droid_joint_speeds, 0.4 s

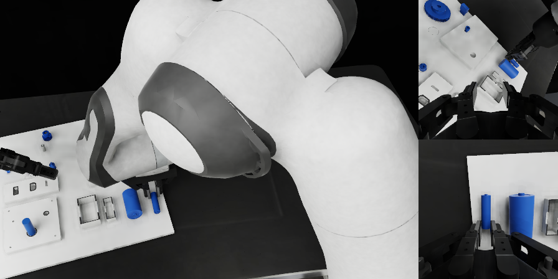R joints 67 24 -29 -136 27 154 144, 414 29 30, 0 0 -100, -11 99 0, 13. L joints 6 4 11 -146 -57 123 54, 418 237 127, 9 -71 -70, -63 -59 51, 38. Camera -200 -7 858, 66 -9 -74, -14 -99 0

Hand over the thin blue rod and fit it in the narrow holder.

[0.11, -0.12, -0.14, -0.03, -0.11, -0.09, 0.08, 1.00, 0.00, 0.00, 0.00, 0.00, 0.00, 0.00, 0.01, 0.56]
